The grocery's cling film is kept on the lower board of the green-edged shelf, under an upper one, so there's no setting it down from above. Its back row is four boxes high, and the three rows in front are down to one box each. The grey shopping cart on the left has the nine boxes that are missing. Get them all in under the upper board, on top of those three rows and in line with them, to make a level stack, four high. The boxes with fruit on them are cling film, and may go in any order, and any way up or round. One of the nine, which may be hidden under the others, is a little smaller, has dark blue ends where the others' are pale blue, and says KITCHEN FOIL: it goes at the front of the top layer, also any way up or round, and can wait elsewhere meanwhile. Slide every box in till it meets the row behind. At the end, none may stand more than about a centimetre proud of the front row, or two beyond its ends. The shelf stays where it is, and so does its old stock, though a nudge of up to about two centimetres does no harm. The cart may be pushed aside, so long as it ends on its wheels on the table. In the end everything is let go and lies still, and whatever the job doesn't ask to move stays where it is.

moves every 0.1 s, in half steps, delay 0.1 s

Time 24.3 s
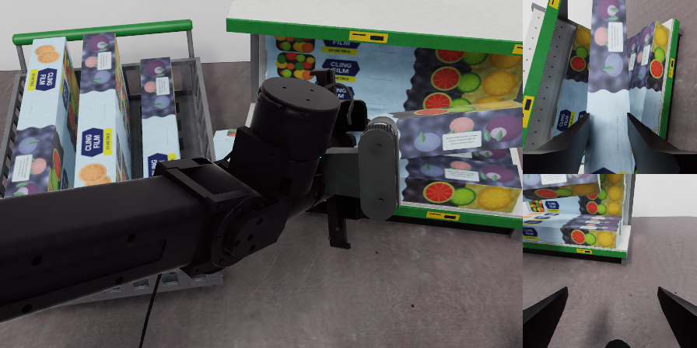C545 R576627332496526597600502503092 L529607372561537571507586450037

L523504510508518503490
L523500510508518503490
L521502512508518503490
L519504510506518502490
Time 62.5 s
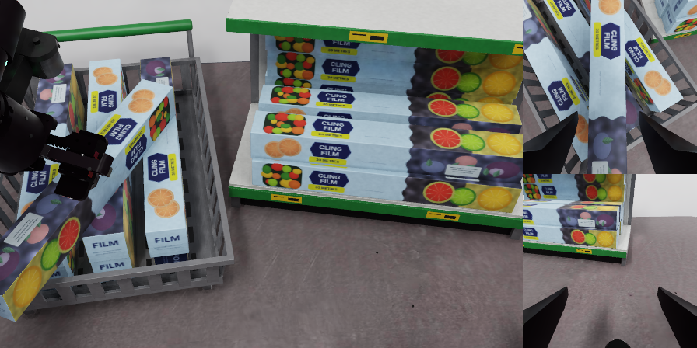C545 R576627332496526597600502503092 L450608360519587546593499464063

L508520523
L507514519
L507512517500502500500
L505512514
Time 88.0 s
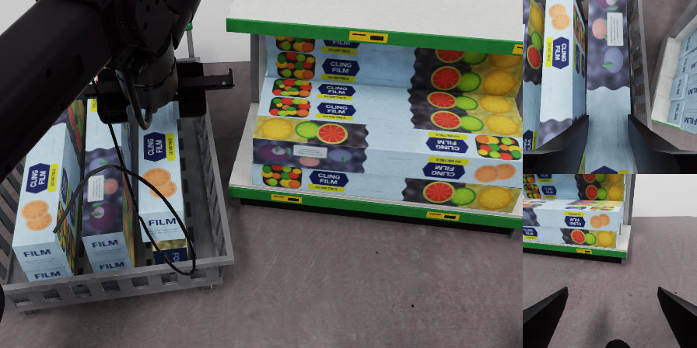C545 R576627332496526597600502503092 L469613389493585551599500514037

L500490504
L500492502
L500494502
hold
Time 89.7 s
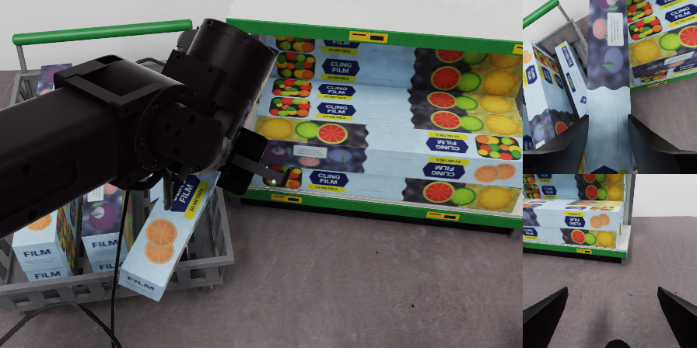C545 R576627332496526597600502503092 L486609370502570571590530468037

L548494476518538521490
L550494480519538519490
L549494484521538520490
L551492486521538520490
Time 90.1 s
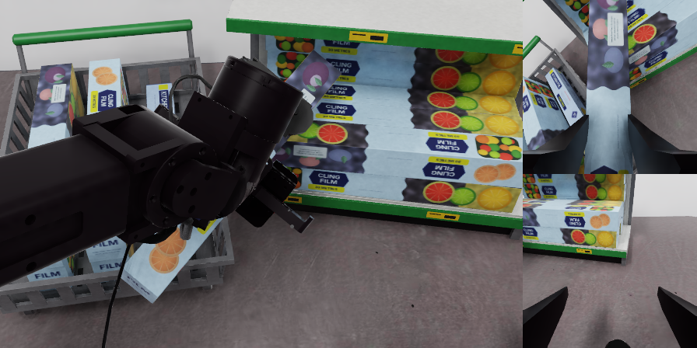C545 R576627332496526597600502503092 L496609364512562577574547451037

L553492486521538520490
L555488488521540518490
L555488490521540518490
L557486494521540518490
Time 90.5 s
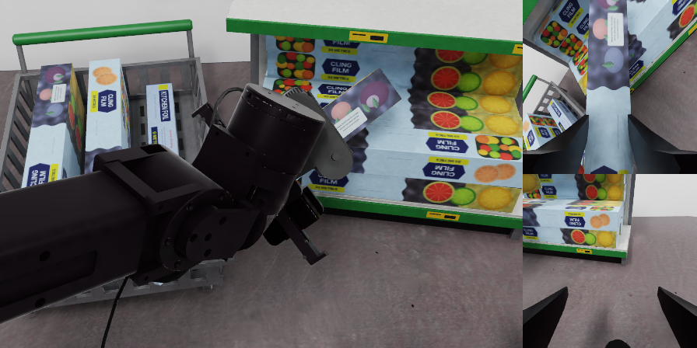C545 R576627332496526597600502503092 L505608362523555580554561442037

L557486494523540516490
L558490499521542516490
L560496501521542516490
L560496503521542516490
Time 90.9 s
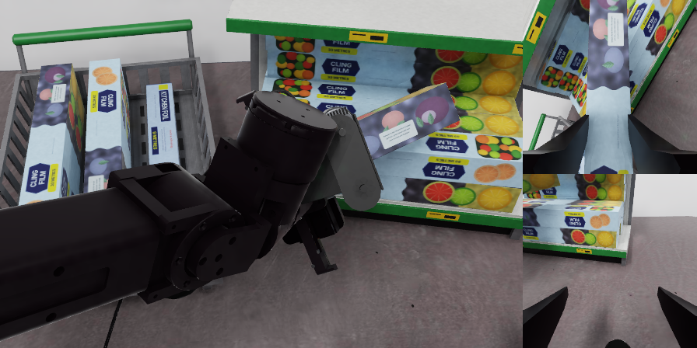C545 R576627332496526597600502503092 L513606362534549580536572441037

L562492503523542516490
L564492507523544514490
L565488511523544514490
L565490521523544512490
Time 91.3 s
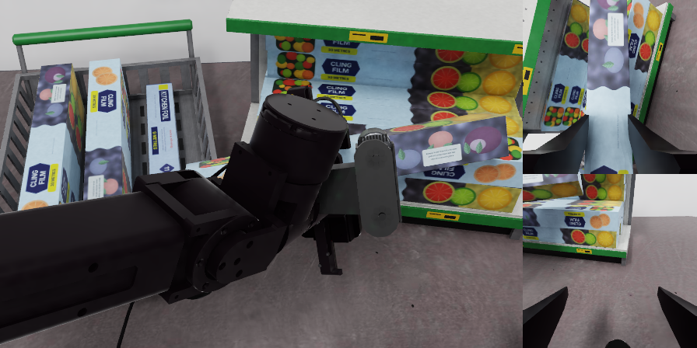C545 R576627332496526597600502503092 L523605363548544576513582444037

L562494529523542512490
L550504548517532509490
L542512559513524507490
L532516559508518505490
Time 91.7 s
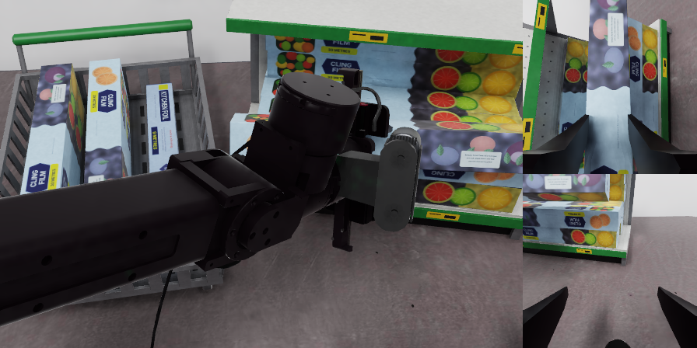C545 R576627332496526597600502503092 L533605370561539569496588453037

L522518554504512502490
L517516545500508500490
L514512529500508498490
L512512523500508498490
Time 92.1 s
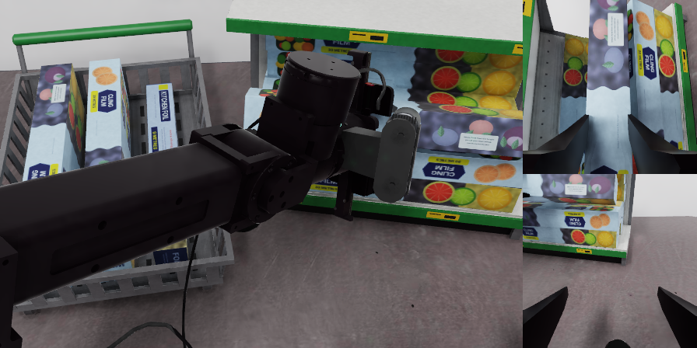C545 R576627332496526597600502503092 L535608381562539568493589456037

L512510521500506498490
L512510521
L511510519
L509508515498506500490
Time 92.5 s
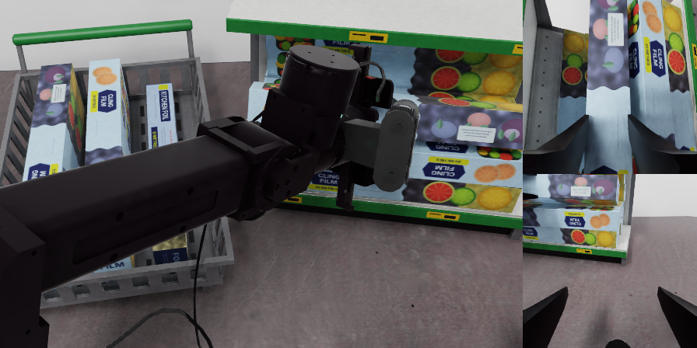C545 R576627332496526597600502503092 L536609386563538568493590456037

L507508509498506500490
L508510507498506498490
L510514507498506498490
L509516509498506498490
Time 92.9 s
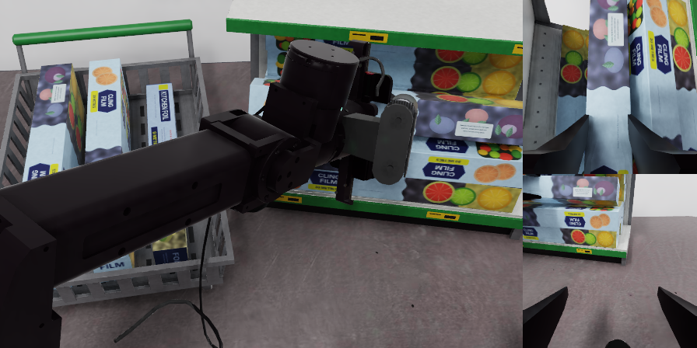C545 R576627332496526597600502503092 L537610388563538568493590456037

L508512507
L506510502
L506510500
L506510498
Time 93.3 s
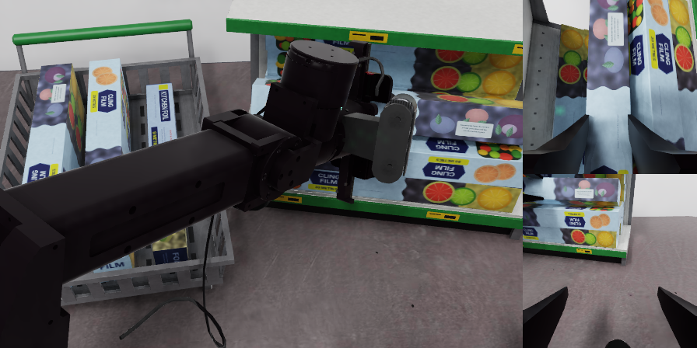C545 R576627332496526597600502503092 L537611389563538567493590456037

L506508498
L504508498
L504508498
L504506498
L504506498
L502504498
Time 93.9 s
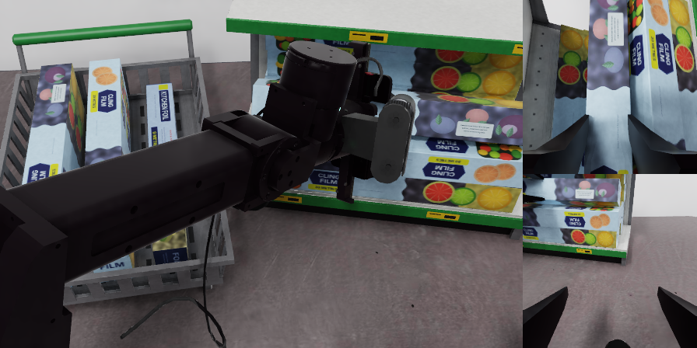C545 R576627332496526597600502503092 L537611390564538567493590456037

L500504498
L500504498
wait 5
L500500500500500502514
L498498500500500502514
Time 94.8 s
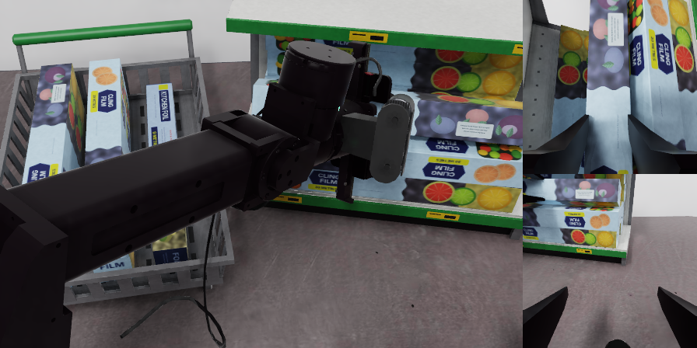C545 R576627332496526597600502503092 L537611390565538566493589456037

L498498498500500500512
L500494500
L498492494
L497490488
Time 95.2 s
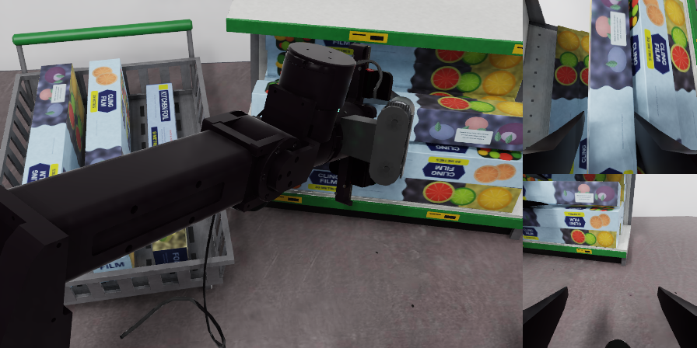C545 R576627332496526597600502503092 L537612389565539566492589455049

L495490482
L498486478
L491484467
L483482455
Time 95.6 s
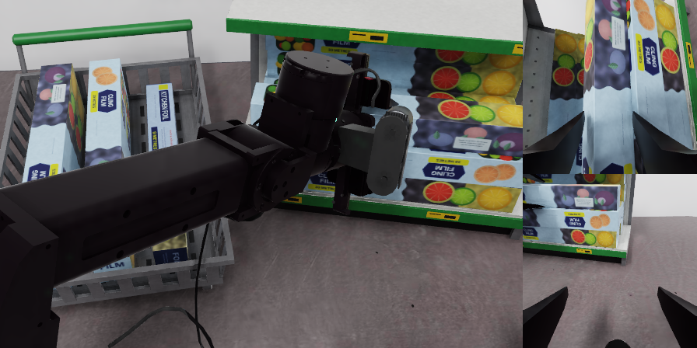C545 R576627332496526597600502503092 L536613384565539565491589455049

L461482459497486492500
L440482467491476487500
L451484484493478489500
L446484494491476485500
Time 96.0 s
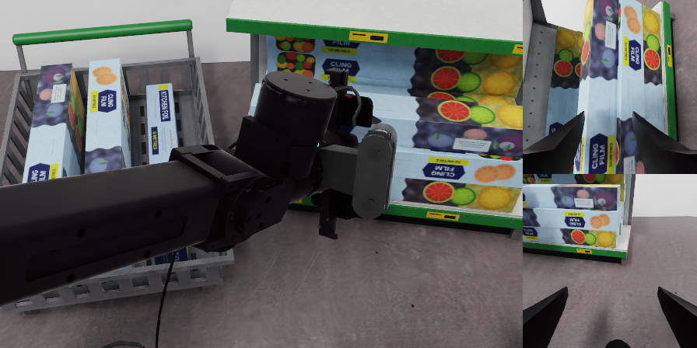C545 R576627332496526597600502503092 L529611377561539569498587451049

L432490497485468481500
L448490500489474485500
L446486504489472485500
L434492503485470483500
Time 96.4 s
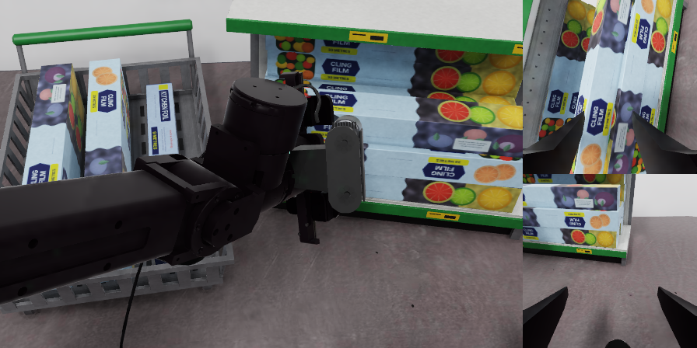C545 R576627332496526597600502503092 L520611376554540574511584446049

L424492502482464479500
L417492508482460479500
L421496506480460478500
L421498506480460478500
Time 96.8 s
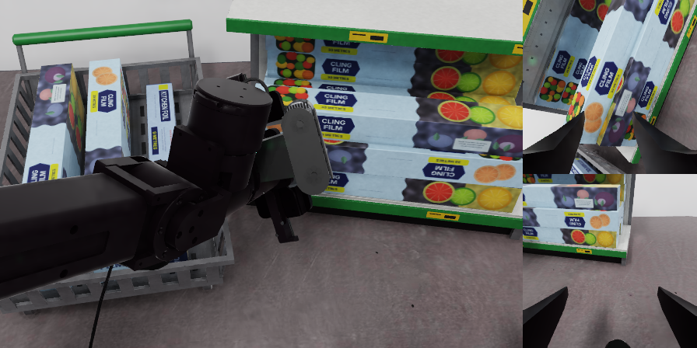C545 R576627332496526597600502503092 L507611377544543579532575442049

L421498506479460480500
L423498506481462481500
L425498504481462481500
L425498504480460478500
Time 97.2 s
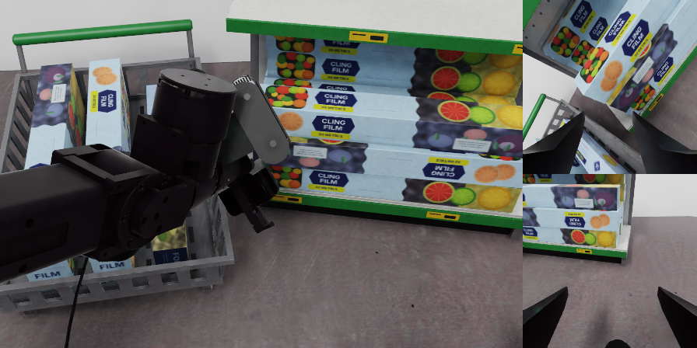C545 R576627332496526597600502503092 L492611378529550582555561443049

L427498504480460478500
L429494505482460479500
L431490505483460481500
L431490505483462481500
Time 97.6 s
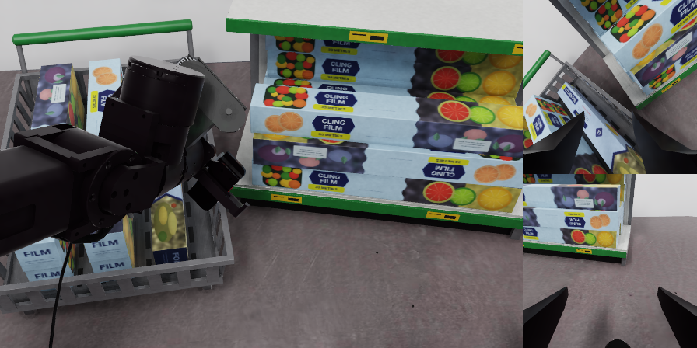C545 R576627332496526597600502503092 L481613379518557580572548450049

L435492505481462481500
L437492505481460481500
L444496504481460481500
L446502502479460480500
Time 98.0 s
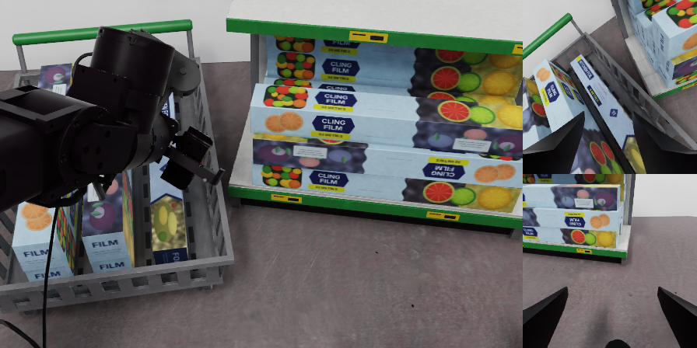C545 R576627332496526597600502503092 L470611380508564576587533463049

L448504500479460480500
L450500500481462483500
L468500500489474489500
L472500498487474489500
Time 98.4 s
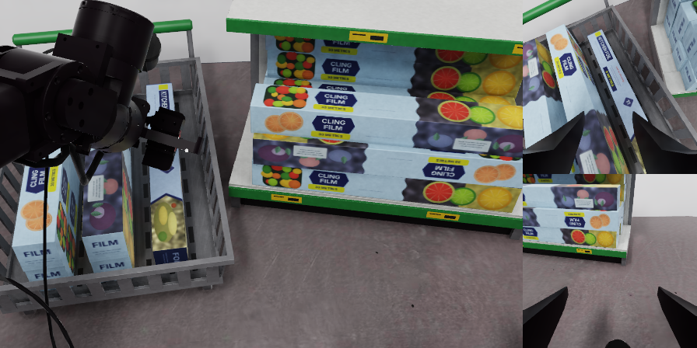C545 R576627332496526597600502503092 L462612380500573568596519480049

L470498500487472487500
L476498498489476491500
L476500498489476491500
L478498498489476491500
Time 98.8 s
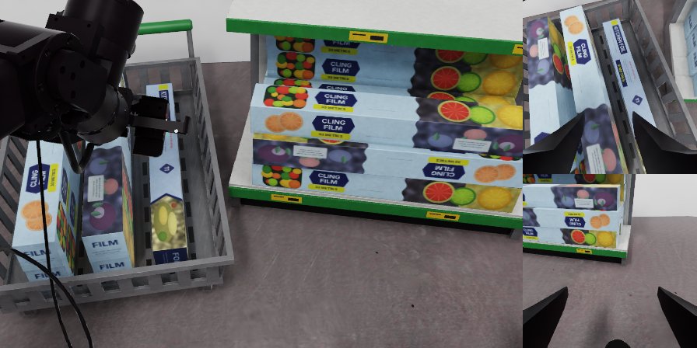C545 R576627332496526597600502503092 L458613381496578562599510493049

L478498496489476489500
L482498497492482493500
L482498497490482493500
L482498499489478491500
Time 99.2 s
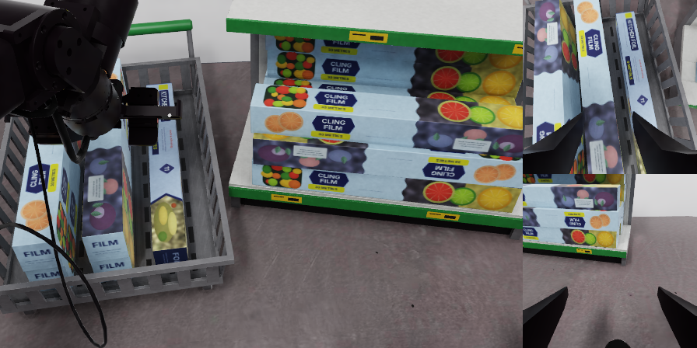C545 R576627332496526597600502503092 L456613381494582556600504505049

L478498498487476489500
L482500497490482495500
L490500495496492500500
L494498496
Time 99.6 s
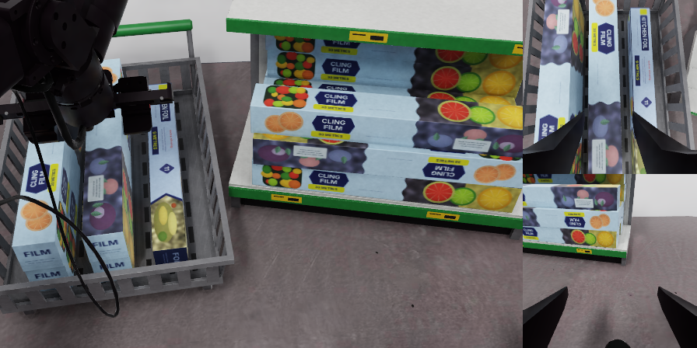C545 R576627332496526597600502503092 L453613381493586550599499516049

L494496498
L494496498
L496494498
L496494498
L496494498
L496496498
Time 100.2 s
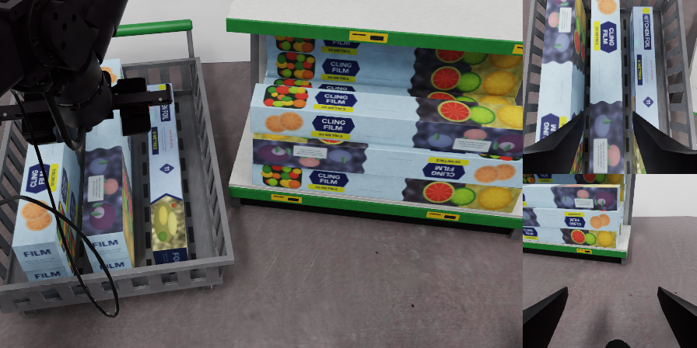C545 R576627332496526597600502503092 L453613381492586550599499516049

hold
hold
hold
L497518518500500500514
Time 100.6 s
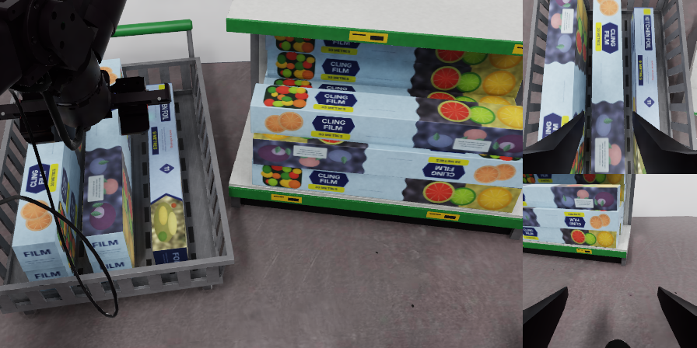C545 R576627332496526597600502503092 L453613381492586550599500517049

L493532534500500500515
L495538542500500500509
L496524528
L500516524
